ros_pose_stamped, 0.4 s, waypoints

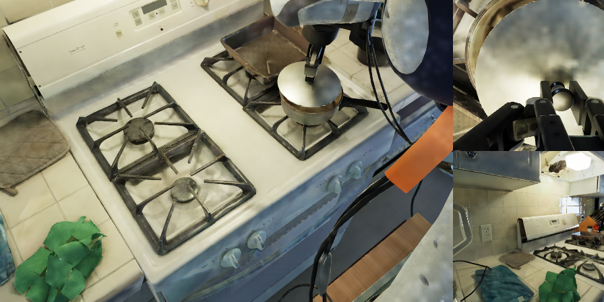R 492 -266 148, 0 -2 -100, -58 82 -1, 22. Camera 58 296 784, 47 -34 -81, -59 -81 -1
pose: {position: {x: 0.4924, y: -0.2664, z: 0.1476}, orientation: {x: 0.302, y: -0.953, z: 0.008, w: 0.002}}
gripper: {position: 0.0217}

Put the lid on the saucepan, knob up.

pose: {position: {x: 0.4943, y: -0.2839, z: 0.1299}, orientation: {x: 0.305, y: -0.952, z: 0.005, w: 0.005}}
gripper: {position: 0.0004}
